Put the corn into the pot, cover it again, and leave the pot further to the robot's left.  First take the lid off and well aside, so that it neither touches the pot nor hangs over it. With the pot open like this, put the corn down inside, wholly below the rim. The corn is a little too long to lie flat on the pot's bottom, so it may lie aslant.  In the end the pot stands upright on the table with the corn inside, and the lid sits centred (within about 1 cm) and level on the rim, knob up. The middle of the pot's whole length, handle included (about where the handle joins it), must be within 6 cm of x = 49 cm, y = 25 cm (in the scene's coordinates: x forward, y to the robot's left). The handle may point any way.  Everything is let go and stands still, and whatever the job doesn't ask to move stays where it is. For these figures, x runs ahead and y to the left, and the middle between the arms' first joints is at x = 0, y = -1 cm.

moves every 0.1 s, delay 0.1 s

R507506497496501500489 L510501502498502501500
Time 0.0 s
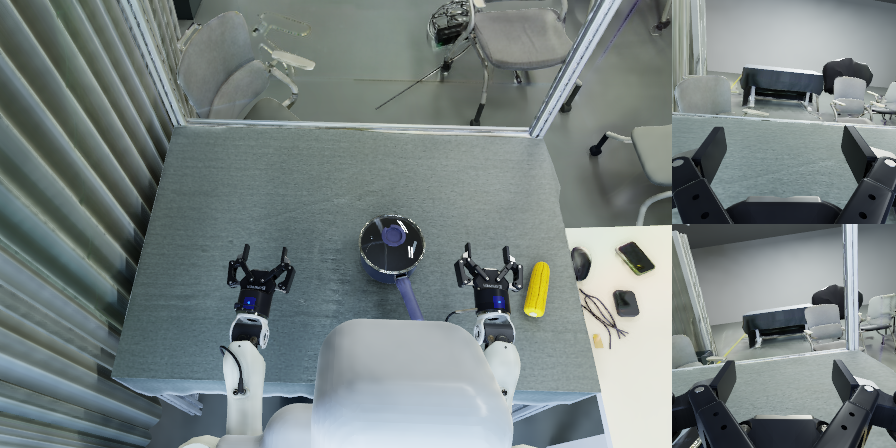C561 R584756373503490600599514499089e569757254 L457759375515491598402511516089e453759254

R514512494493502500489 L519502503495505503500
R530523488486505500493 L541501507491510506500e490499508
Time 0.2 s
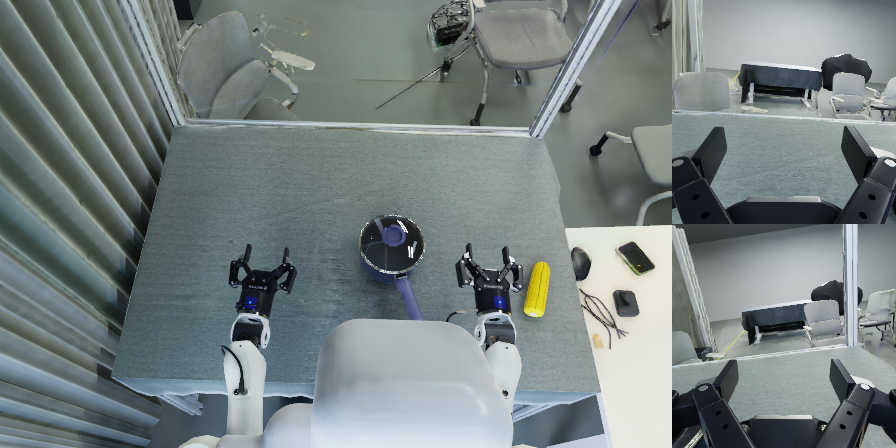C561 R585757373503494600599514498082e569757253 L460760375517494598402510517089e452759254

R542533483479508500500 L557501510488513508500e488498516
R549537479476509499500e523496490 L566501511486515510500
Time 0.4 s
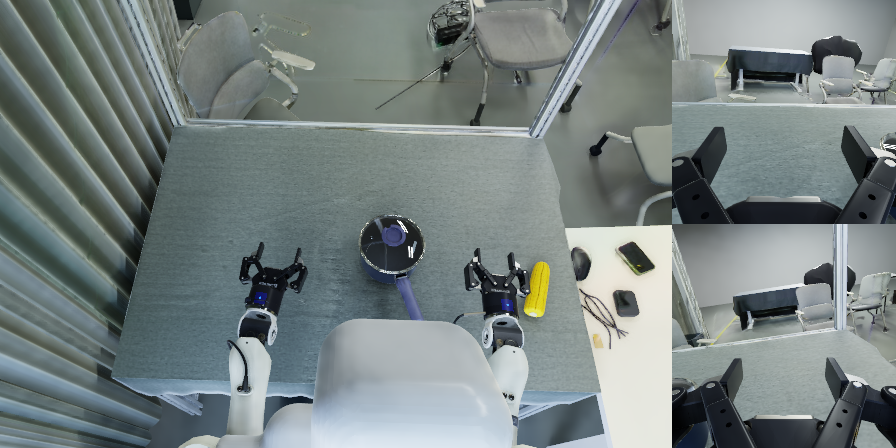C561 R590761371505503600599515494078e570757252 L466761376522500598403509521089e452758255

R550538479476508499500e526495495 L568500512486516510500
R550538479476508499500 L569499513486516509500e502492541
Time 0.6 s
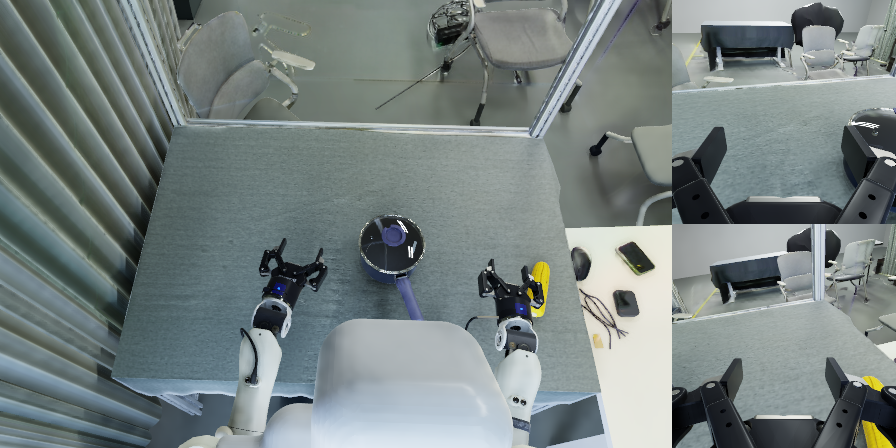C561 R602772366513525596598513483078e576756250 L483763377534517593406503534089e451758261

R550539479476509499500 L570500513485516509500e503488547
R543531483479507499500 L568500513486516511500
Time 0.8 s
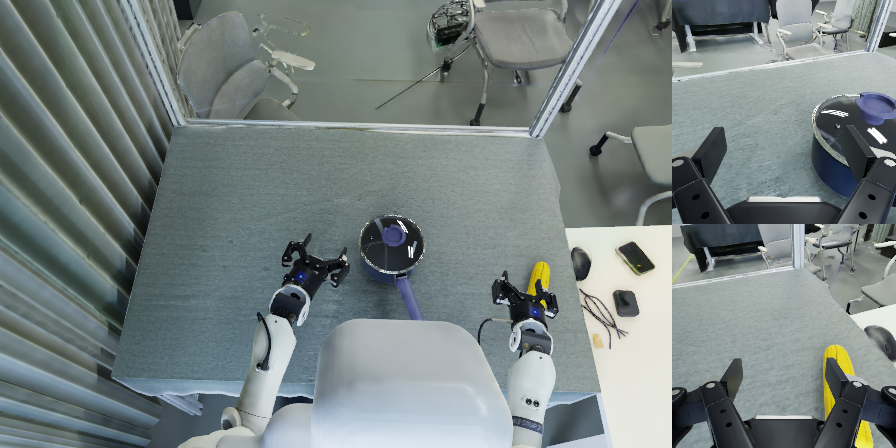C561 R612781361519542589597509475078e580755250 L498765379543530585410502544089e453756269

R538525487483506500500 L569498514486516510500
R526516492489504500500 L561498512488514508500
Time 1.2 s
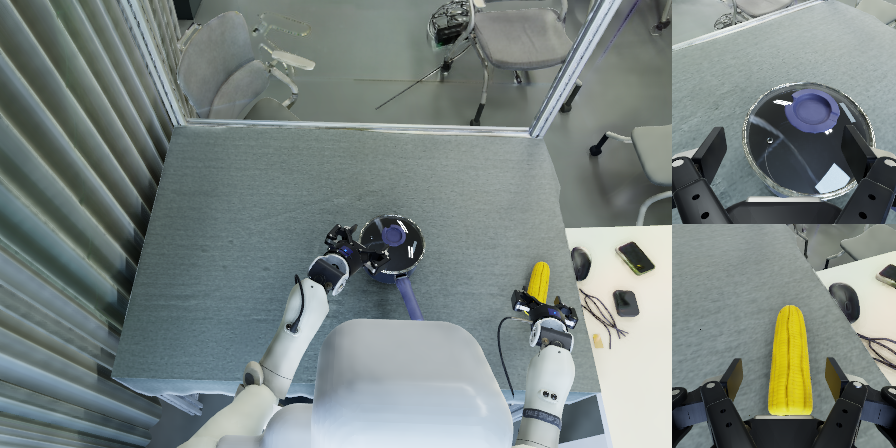C561 R624790356524560576595503468078e586752253 L521766382552550569420500560089e461749286

R503501500 L517497508497505505500
L507500503499502503500
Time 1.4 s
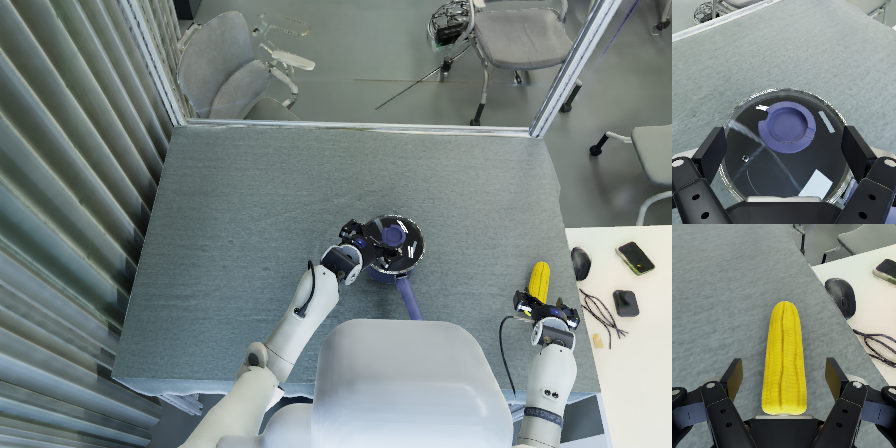C561 R625791355525562574594503466078e586752253 L529766382555555562425502566089e462744293

L504498501
hold
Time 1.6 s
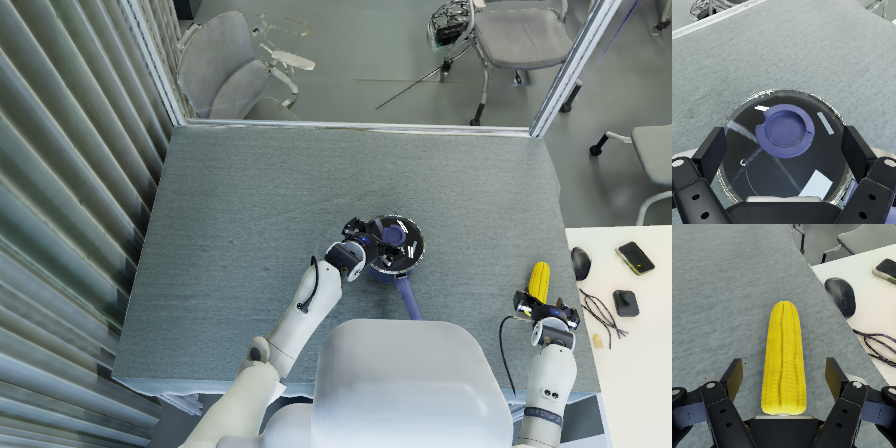C561 R626791355525562574594503466078e586752253 L531766383555558561426501567089e463742295

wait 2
R502507505 L504508504
R503515510 L507516507
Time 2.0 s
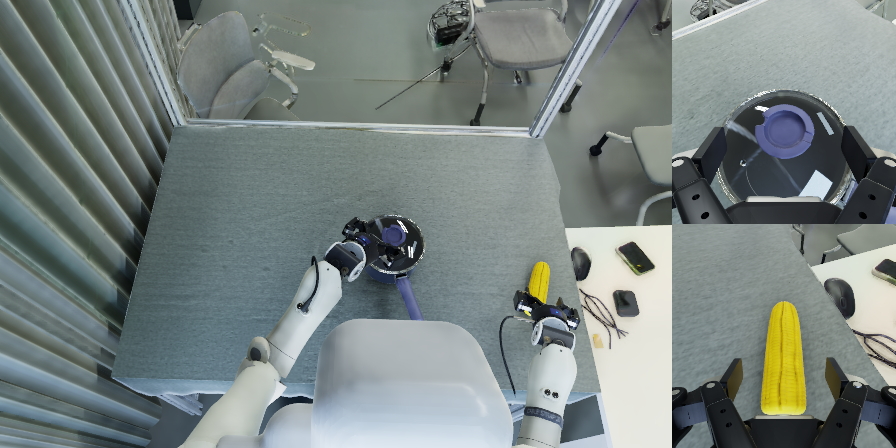C561 R626792355525562574594503466078e587752254 L531767383555557561425501567089e463742295

R503522515 L509524510
R504525517 L511527512e506485516
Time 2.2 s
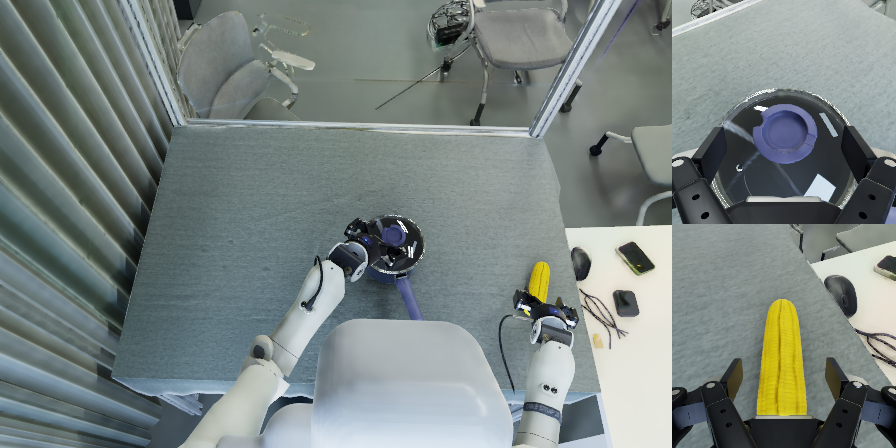C561 R627796357526562574594503465078e587751257 L533771385555557561425501567089e465741297

R503518513 L508520509e503486515
R501510509 L502511508
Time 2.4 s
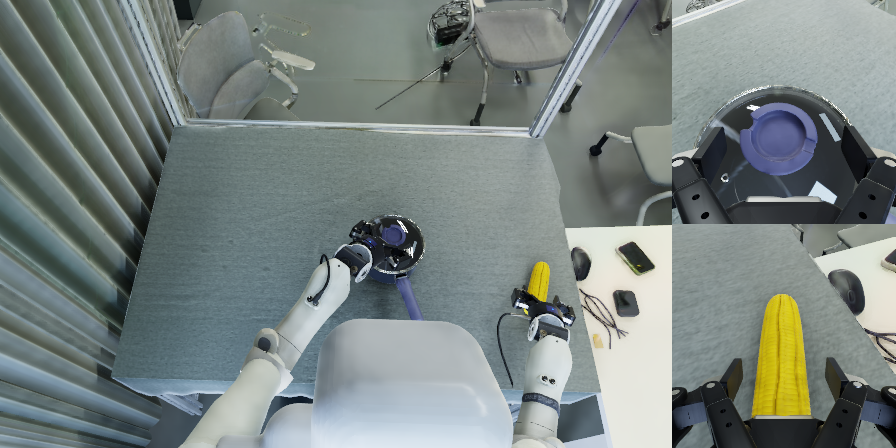C561 R628801360526562574594503465078e587750261 L535776387556557561426501567089e467738299

R500504505500499500460 L501505504500500500460
R499501502500499500460 L502501500499501500460
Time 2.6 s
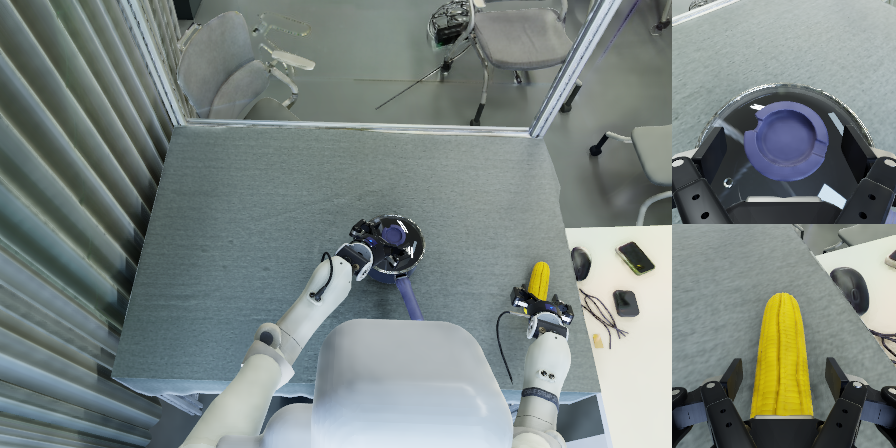C561 R629802362526562574594503465078e587750263 L535778388555557561425500566089e467737301

R500500501500500499460 L500500500500500500460
R500500500500500500460 L500500500500500500460
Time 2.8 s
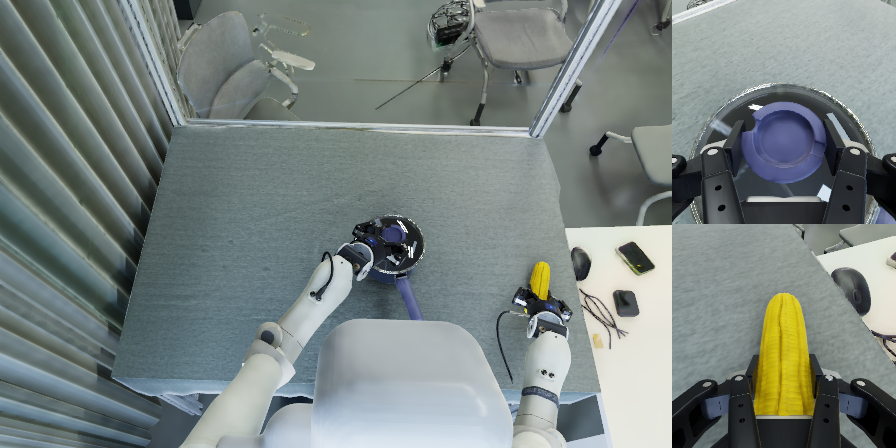C561 R629803362526562574594503466047e587750264 L536778388555558560426501567062e467736301

R499500500500499500460 L500500500500500500460
R499501500500499500460 L500500500500500500460
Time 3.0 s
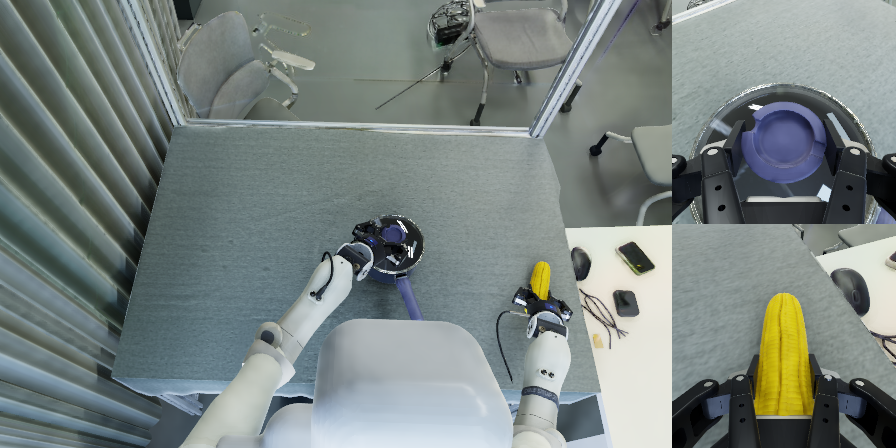C561 R629803362526562574594502465046e587750264 L536778388555558561426501567062e467736301

R500501500500500500460
R498491500499499500490 L500490500
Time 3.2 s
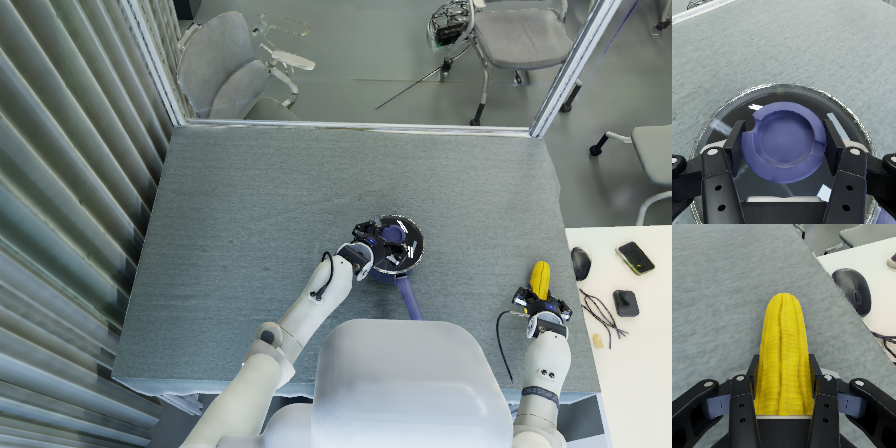C561 R628803362525562575594503466046e587750264 L536778388555558561426501567062e467736301

R496481500 L499480500
R492460502498496499490 L481468500501496499490
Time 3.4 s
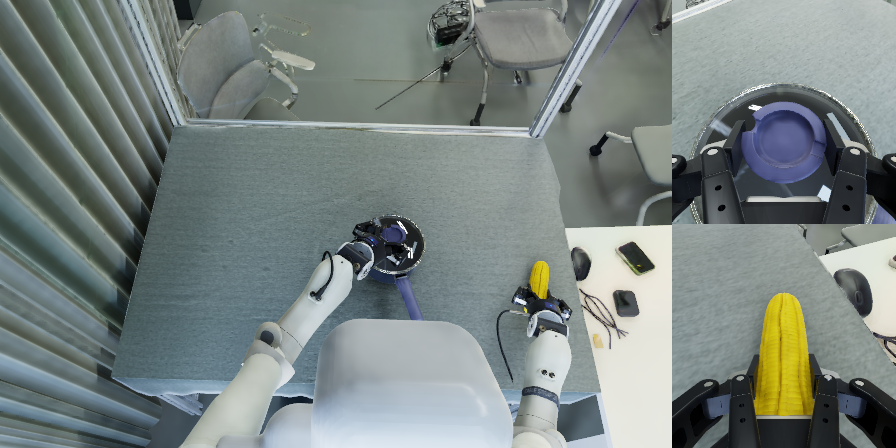C561 R628802362525563574594502467046e587750264 L536777388555558560426501567062e467736301

R487446502497493499490 L462463499501492499490e461507498
R476440507497490498490 L442478498501489499490e451510492
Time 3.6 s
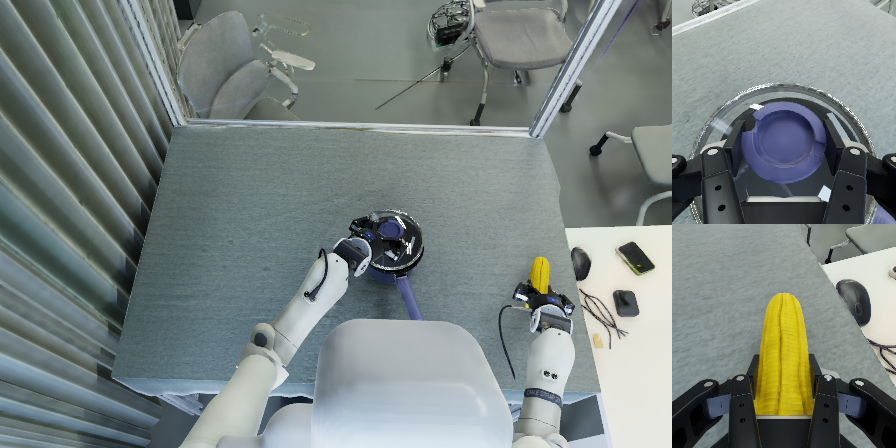C561 R625792363522565573595502470046e588750262 L531769388553558562423501564062e462738300

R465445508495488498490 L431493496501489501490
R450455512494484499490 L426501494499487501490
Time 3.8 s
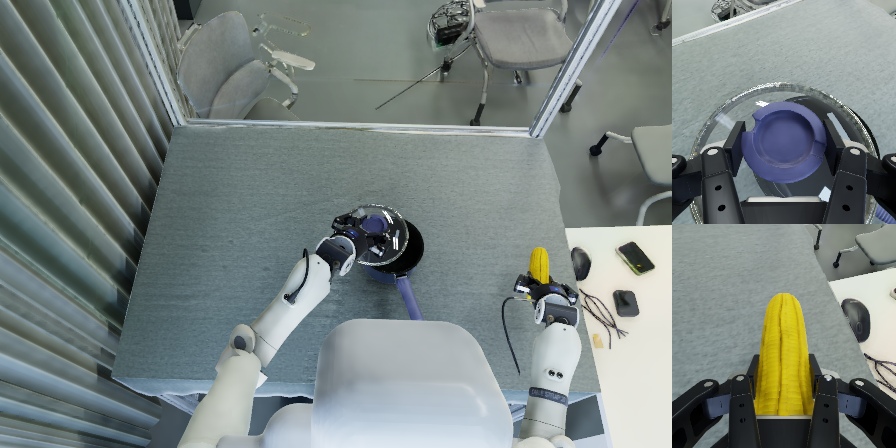C561 R619780364517568572597500477046e590749262 L519765388548557567419501558062e452740299

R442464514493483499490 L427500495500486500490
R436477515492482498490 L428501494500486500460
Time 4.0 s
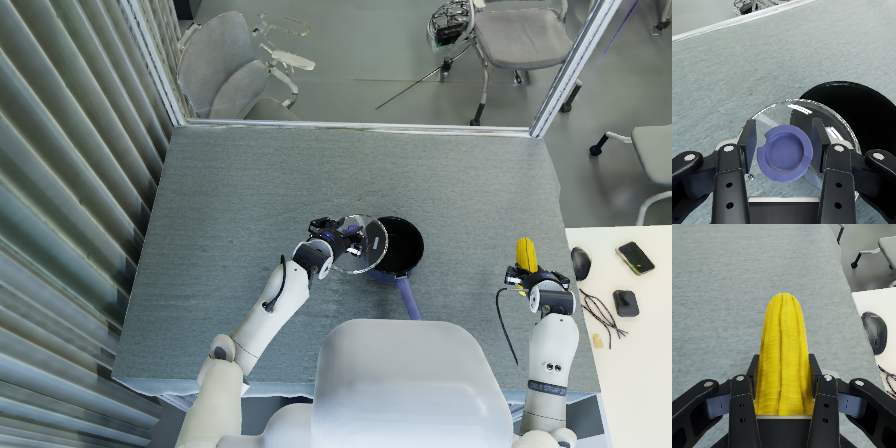C561 R609773366509572569599498489046e590748265 L504764388542557571413501550038e444742295

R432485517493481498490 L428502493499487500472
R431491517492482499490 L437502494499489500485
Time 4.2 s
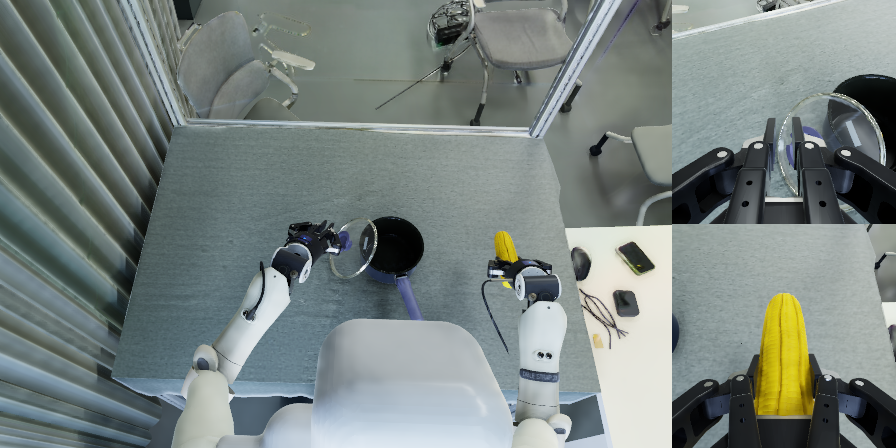C561 R599769368503575566600497499046e589747269 L493764387536557574410501544016e438743292

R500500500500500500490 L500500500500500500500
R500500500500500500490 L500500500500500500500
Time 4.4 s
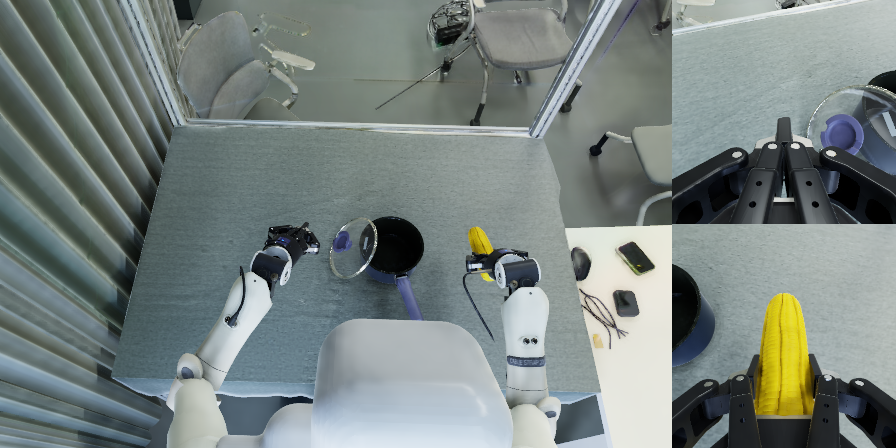C561 R585768372496579562599497511046e586746276 L480764387530557576407501536000e432744288

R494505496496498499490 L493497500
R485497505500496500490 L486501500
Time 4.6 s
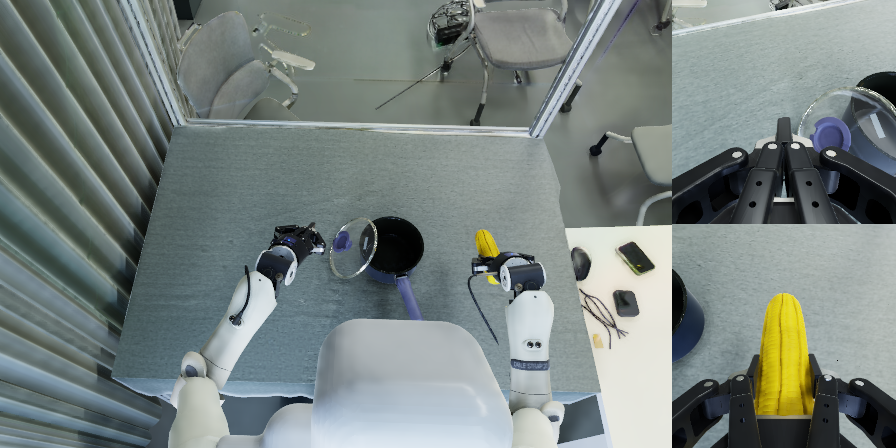C561 R587769371497580560599496510046e587746275 L482764387531557576407501537000e433744289

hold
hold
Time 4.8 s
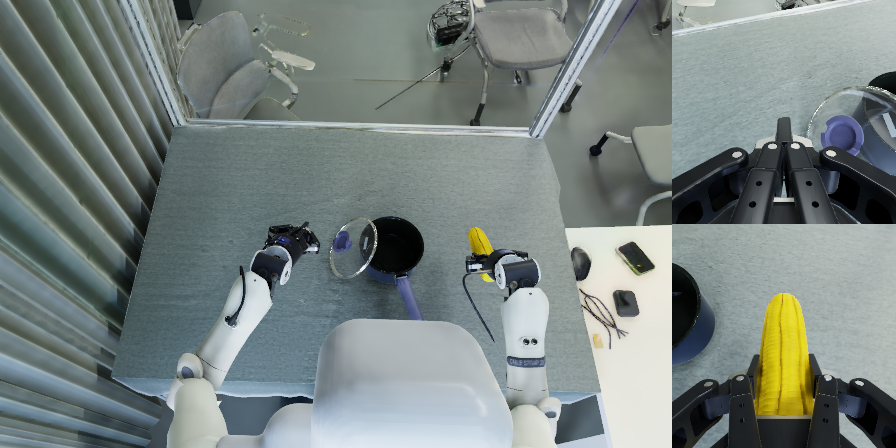C561 R585769371496580560599496512046e586746276 L480764387530557576407501536000e431744288

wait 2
L501502499500499496540
L502504499499499493540
L505509498498497486540
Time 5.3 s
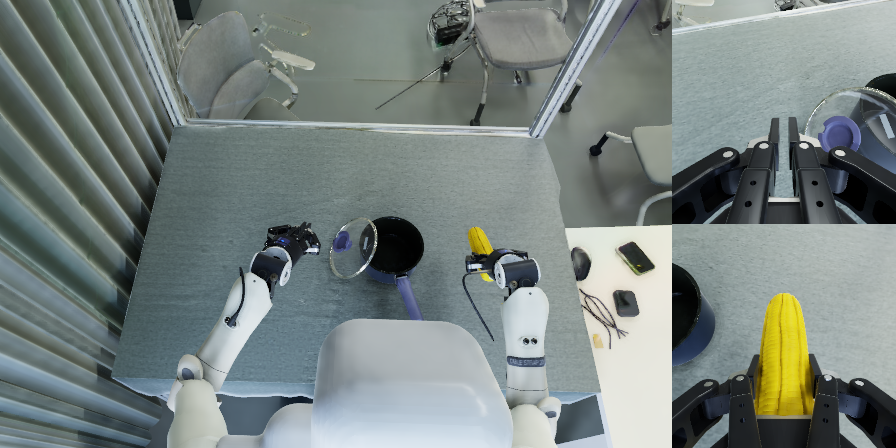C561 R585769372496580560599496512046e586746276 L480764387531556577407503536010e432744288

L507513498498495480540
L510518496498495477540
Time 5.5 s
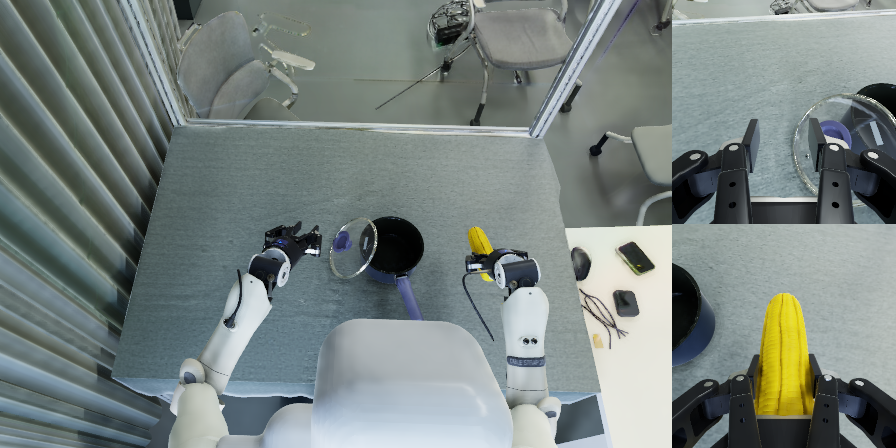C561 R585769372496580560599496512046e586746276 L482765387537553577407516533049e433746285

L512520495498495476530
L514523495497495476514
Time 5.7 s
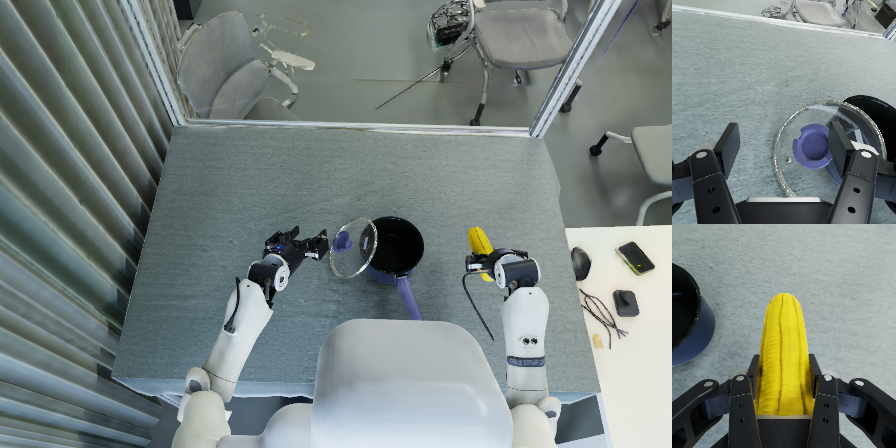C561 R585769372496580560599496512046e586746276 L484767386541549577409529531071e436748283

L515524496497495476500
L514523497498496479500
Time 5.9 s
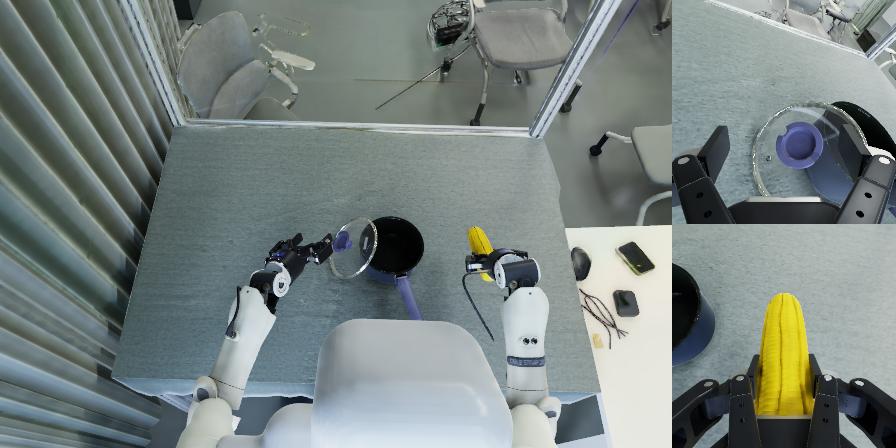C561 R585769372496580560599496512046e586746276 L488772385548541578417549526085e440751279

L513521497498496482500
L509514498498497488500
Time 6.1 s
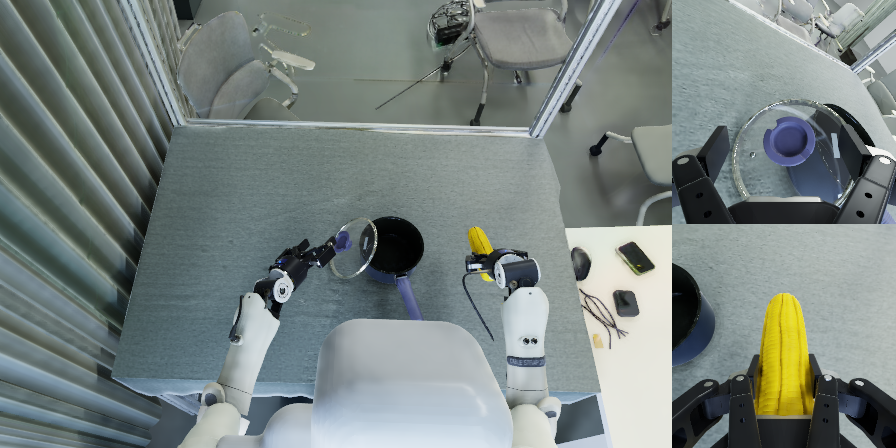C561 R585769372496580560599496512046e586746276 L490775385551536578422559523085e443752277

L506509498499499493500
L502504499500499497500
